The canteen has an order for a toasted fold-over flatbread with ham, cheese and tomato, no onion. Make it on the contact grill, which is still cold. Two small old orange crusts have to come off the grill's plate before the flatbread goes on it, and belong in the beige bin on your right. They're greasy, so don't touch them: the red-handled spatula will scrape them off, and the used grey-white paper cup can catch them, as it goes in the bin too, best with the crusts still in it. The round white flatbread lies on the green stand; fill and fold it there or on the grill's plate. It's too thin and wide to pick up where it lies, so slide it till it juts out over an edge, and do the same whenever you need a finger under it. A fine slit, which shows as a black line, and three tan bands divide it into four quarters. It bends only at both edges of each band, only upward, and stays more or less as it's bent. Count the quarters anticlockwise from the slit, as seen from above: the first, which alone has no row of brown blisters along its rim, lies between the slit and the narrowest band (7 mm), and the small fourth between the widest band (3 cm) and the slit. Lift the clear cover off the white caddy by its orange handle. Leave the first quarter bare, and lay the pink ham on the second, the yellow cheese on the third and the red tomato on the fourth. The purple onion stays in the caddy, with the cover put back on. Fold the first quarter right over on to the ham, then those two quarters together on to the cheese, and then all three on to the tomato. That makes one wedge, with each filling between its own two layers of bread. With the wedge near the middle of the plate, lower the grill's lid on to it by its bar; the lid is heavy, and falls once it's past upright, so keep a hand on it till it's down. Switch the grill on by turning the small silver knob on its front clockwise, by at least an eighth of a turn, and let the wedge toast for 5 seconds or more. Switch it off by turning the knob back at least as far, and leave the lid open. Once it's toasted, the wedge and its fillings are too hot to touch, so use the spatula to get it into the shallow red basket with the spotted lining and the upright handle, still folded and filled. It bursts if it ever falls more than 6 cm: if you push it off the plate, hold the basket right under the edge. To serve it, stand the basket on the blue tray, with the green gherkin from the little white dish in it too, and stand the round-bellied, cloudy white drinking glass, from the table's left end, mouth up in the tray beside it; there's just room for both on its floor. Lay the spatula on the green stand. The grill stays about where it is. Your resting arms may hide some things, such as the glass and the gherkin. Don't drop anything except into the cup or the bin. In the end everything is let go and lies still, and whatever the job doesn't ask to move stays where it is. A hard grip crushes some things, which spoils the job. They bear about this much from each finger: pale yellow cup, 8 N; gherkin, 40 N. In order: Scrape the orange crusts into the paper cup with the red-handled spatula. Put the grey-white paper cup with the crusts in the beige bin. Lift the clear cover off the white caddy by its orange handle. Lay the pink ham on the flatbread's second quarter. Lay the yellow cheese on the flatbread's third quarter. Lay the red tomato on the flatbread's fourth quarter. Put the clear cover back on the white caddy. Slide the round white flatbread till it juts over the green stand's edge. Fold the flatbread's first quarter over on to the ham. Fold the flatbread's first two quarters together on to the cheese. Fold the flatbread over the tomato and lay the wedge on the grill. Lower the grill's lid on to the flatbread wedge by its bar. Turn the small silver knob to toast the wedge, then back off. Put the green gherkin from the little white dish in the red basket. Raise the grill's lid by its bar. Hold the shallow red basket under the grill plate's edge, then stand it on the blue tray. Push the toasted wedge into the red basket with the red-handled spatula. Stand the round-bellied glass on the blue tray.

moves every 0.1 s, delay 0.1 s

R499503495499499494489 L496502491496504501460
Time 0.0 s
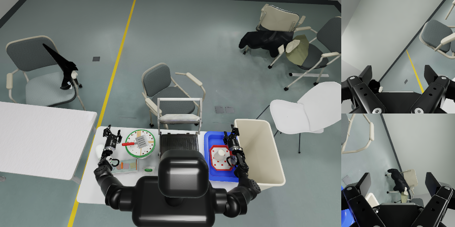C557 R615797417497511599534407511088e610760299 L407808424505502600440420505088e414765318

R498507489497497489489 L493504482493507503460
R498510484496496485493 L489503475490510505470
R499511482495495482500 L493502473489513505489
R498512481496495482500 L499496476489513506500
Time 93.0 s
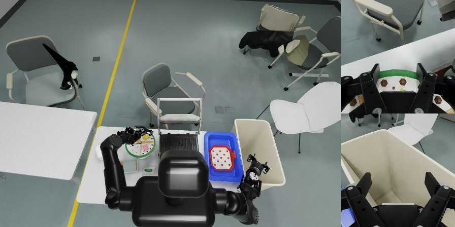C557 R670820367560543567574501433087e603769274 L466819422522584550408501539065e430725348

L499503500
L499503500
L500503500
L500503500
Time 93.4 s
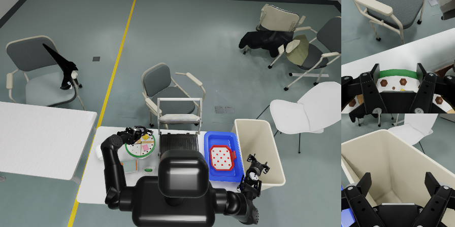C557 R670820367560543567574501433087e603769274 L466820422522584550408501539065e430726348

L499503500
L499503500
L500500500
L500500500
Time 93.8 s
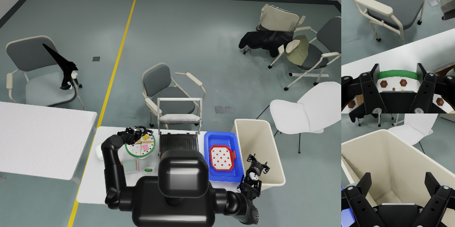C557 R670820367560543567574501433087e603769274 L466820422522584550408501539066e430726348

hold
hold
L499500499
L499499497
L498499495
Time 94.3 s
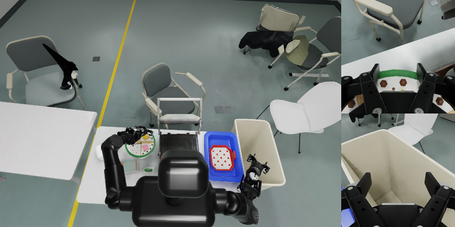C557 R670820367560543567574501433087e603769274 L467820421522584550408501539066e430726348

L495499494
L488499494501494500500
L482500493500488500500
L481501491500486500500
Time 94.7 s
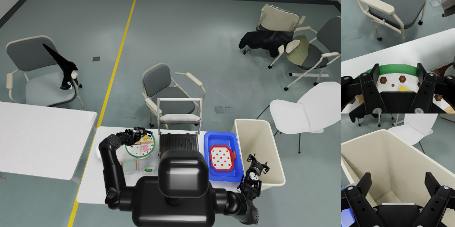C557 R670820367560543567574501433087e603769274 L463820419519583552405501532066e427724347

L481501490500487501500
L481502488499487501500
L481502488499487500500e484508492
L483502489499489500500e484509492
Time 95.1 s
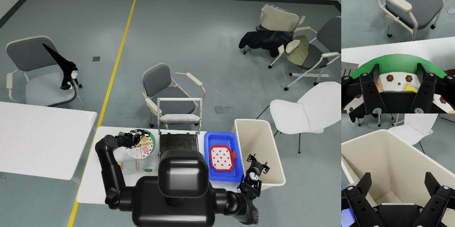C557 R670820367560543567574501433087e603769274 L457819416509583555401502514066e423724346

L480505488499489501500
L487503492499493501500
L494502496
L496490498
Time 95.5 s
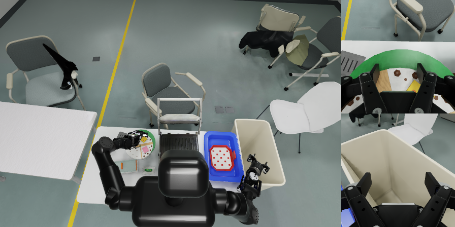C557 R670820367560543567574501433087e603769274 L453819415504583556400502505066e420724344

L496479499
L497482503
L497492503e495501497
L498499499e496504498
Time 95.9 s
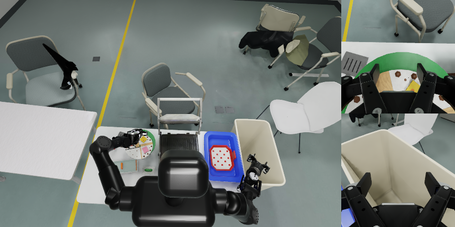C557 R670820367560543567574501433087e603769274 L453813415504583555400502505066e418722343

L496503497
L497502499
L497501500
hold
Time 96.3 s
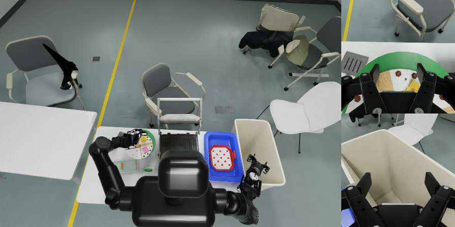C557 R670820367560543567574501433087e603769274 L453814414503584555400501504066e418723343

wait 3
L501501501500502501500
L503502502
L507503502499503500500
L508503502499504499500
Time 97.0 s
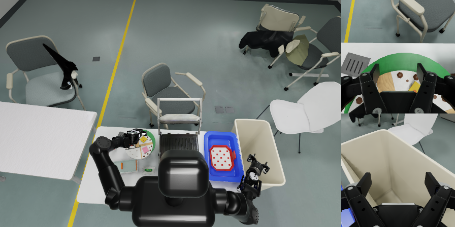C557 R670820367560543567574501433087e603769274 L453814415503584555400500506066e418723343

L507503502500504499500
L506504501500504500500
L507505501499504500500
L507503501499503500500
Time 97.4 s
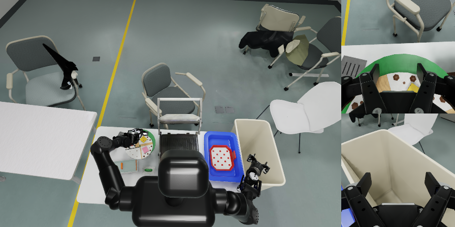C557 R670820367560543567574501433087e603769274 L455815416506584554401500511066e419724344

L506504501500503500500
L505505501500503499500
L505506500
L505506500499502500500
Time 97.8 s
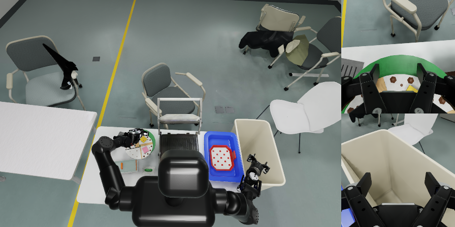C557 R670820367560543567574501433087e603769274 L456817417507584554401500513066e420725344

L506506500499503500500
L505506500500503500500e500507500
L505506500500503500500e500507499
L502506499
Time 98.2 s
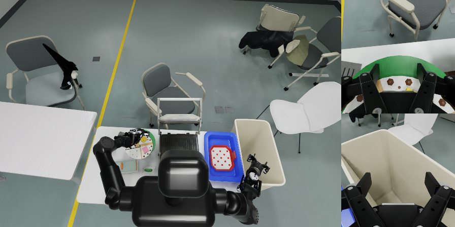C557 R670820367560543567574501433087e603769274 L457819417508584554401499516066e421727345

L503504499
L503503499
L503502499
L503502499
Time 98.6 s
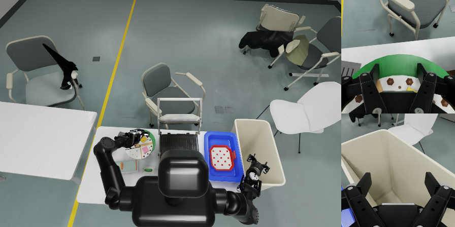C557 R670820367560543567574501433087e603769274 L457820417508584554401499517066e421728345

L503503499
L503503499
L503503499
L503503500
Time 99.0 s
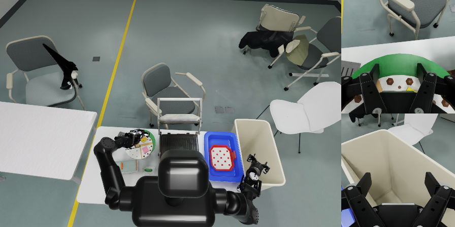C557 R670820367560543567574501433087e603769274 L457820417508584554401499517066e422728345

L502503499
L500500500500500500500
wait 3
L500500498
L500500497
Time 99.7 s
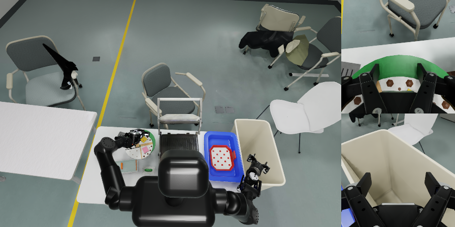C557 R670820367560543567574501433087e603769274 L457820418508583554401499516066e422728345

L500500495
L499500493
L495500492500496500500
L490500492500493500500
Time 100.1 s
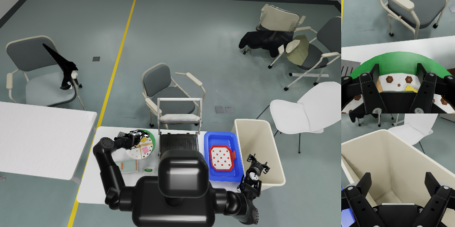C557 R670820367560543567574501433087e603769274 L456820415507583555401499514066e420728344

L490501491500492500500
L490501491499492500500
L495502493499496500500
L498502497
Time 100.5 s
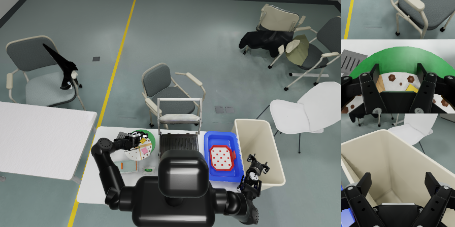C557 R670820367560543567574501433087e603769274 L453820413502583555400499504066e419728343

L500500499
L500499501
L500488501
L500476502
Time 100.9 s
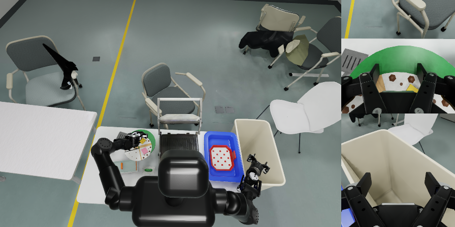C557 R670820367560543567574501433087e603769274 L452818413501584554400499504066e418727343

L501481503
L500492502
hold
hold
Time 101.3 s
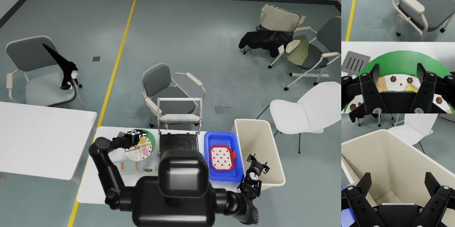C557 R670820367560543567574501433087e603769274 L452814413501584555400499504066e417724343

hold
L496497502502498496470
L492495504504495492470
L486494504505492489481
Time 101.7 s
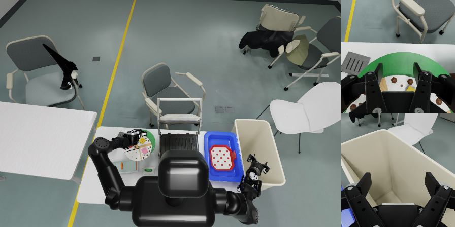C557 R670820367560543567574501433087e603769274 L451812415504582558400504501040e414724341

L483493503506491487500
L479493502508491486500
L478494500508491486500
L477497496509492486500
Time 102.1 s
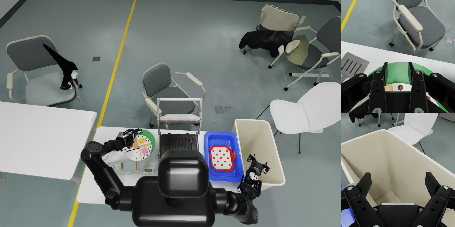C557 R670820367560543567574501433087e603769274 L444808417512573567404525490037e406726334

L477498494510493486500e477514473
L475502486510493488500e477516469
L472507479511493488500
L475511472511495489500
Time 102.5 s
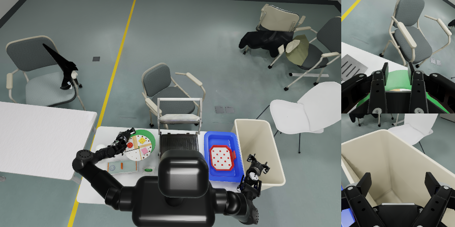C557 R670820367560543567574501433087e603769274 L435806414518557580412546487037e398730324

L476512468511495490500
L486510476506497494500
L488511475505496494500
L490506472509495491500e494517475
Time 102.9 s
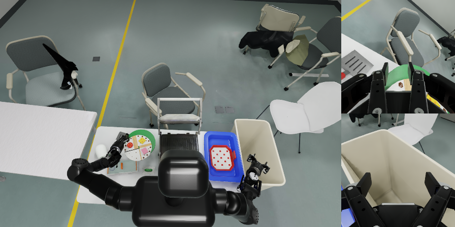C557 R670820367560543567574501433087e603769274 L428808405519543588419558489037e393735315

L489513468506496493500e494518474
L490516463504495493500
L491512463505493491500
L496511467503494491500
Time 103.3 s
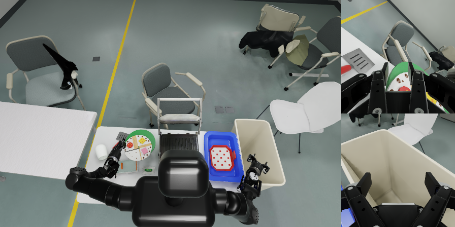C557 R670820367560543567574501433087e603769274 L423811393515531594428569489037e392742306

L500510467503493490500e501519470
L502507464504492488500e502522464
L503515464500494491500
L507511467500494491500
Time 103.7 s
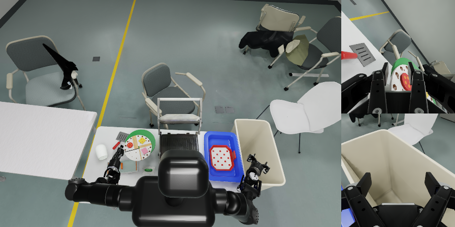C557 R670820367560543567574501433087e603769274 L422814380509526596439578485037e392748295

L512503468502494487500
L512506472501496489500e507514469
L516505475501500490500e507511468
L522509470499503489500
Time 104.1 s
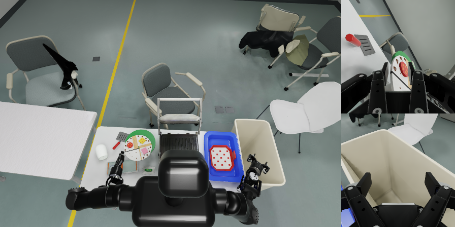C557 R670820367560543567574501433087e603769274 L426814371508521597453587485037e393752286

L523506473500505490500
L512502486500503494500
L509502491500504496500e505502483
L514500492501507496500e505503481
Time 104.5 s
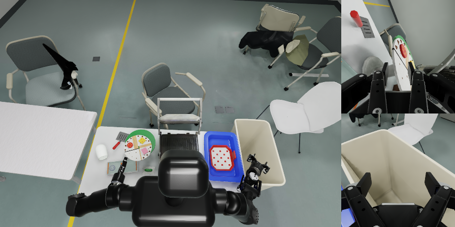C557 R670820367560543567574501433087e603769274 L433814365517518597462592489037e395754280

L513508486498507496500
L510505490499506497500
L507501494501504498500
L504502498501502498500e507506487
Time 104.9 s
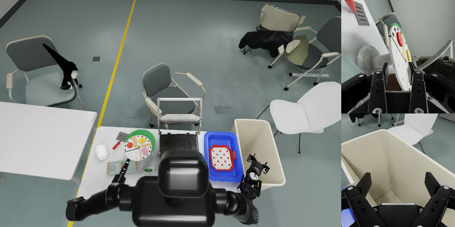C557 R670820367560543567574501433087e603769274 L437816360526519595465593491037e396755276

L503504500e509508487
L502509499499501498500
L502507501
L501503504
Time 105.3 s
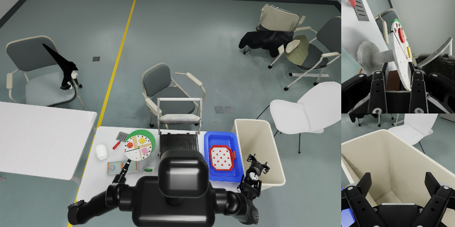C557 R670820367560543567574501433087e603769274 L438818361528519594467594491037e399757272

L502502504501501498500e510509490
L502501502e509507489
L501505496
L501502498
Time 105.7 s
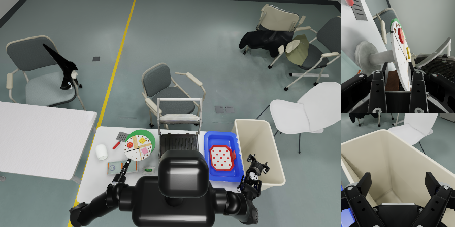C557 R670820367560543567574501433087e603769274 L438818362529518594468595492037e400759271

hold
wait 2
L503501507
L505501514
L504499512
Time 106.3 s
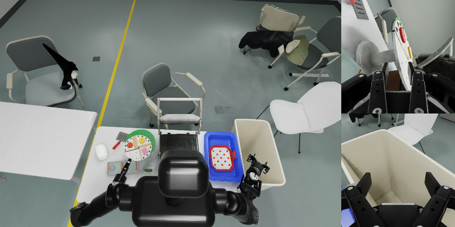C557 R670820367560543567574501433087e603769274 L439819364529518594468594491037e401760271

L504496510e507506496
L504496510e507506495
L506496508
L503497505
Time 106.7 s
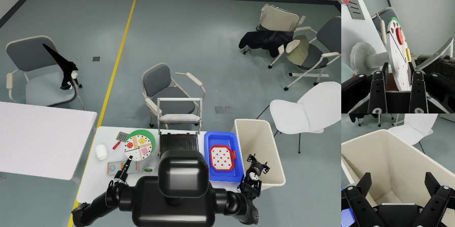C557 R670820367560543567574501433087e603769274 L441818368529519594468594491037e402761271

L502489503
L502484502
L501489501501500501464e500497493
L499496500501500501464e503501494
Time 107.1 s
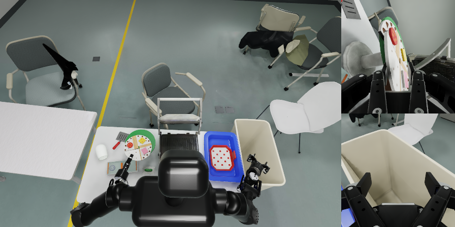C557 R670820367560543567574501433087e603769274 L442813369529517594467594493023e402760271

L501501498499499499478
L501500500500500499495
L500500500500500500494
L500500500500500500494
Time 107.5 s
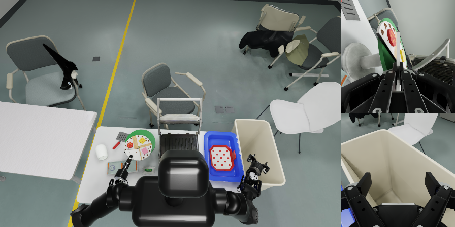C557 R670820367560543567574501433087e603769274 L442814369529518594468594492006e402760270

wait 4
L499497502499504504494
L497495503498508508494
L496493505497512512494
L495492506497513514494
